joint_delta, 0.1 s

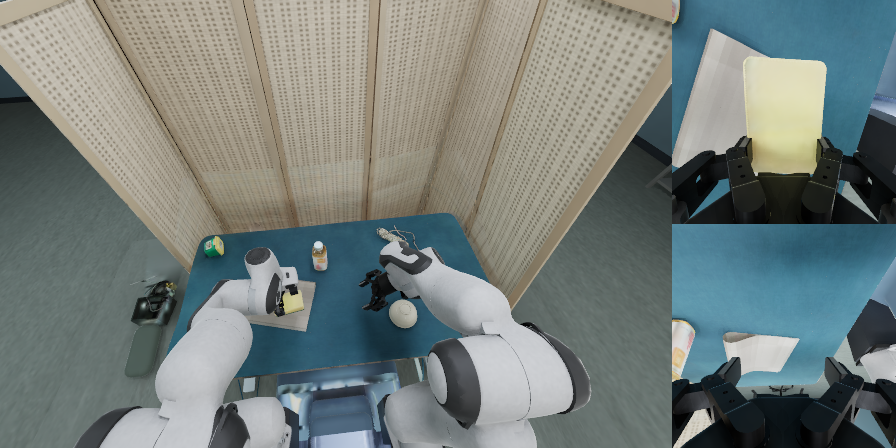R joints 9 -13 -12 -157 54 126 5, 368 -137 180, 0 69 -73, -100 3 3, 85. L joints 5 -22 -18 -157 -10 135 30, 368 172 189, 0 0 -100, -98 -17 0, 57. Camera -50 -19 1123, 64 -4 -77, -10 -100 -3

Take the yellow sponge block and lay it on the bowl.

R512500493505544467465500 L473514462537493481462460
